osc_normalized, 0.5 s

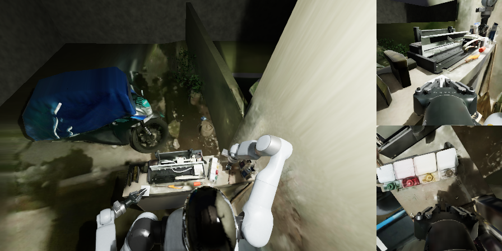R 433 -301 32, 1 1 -100, 87 -49 0, 13. L 292 348 14, 67 -66 -34, -70 -71 1, 14. Camera -46 65 1226, 62 -4 -79, -3 -100 3

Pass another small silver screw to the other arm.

[-0.002, 0.004, 0.000, 0.000, 0.000, 0.000, 0.76, -0.039, 0.039, 0.124, 0.000, 0.000, 0.000, 0.71]
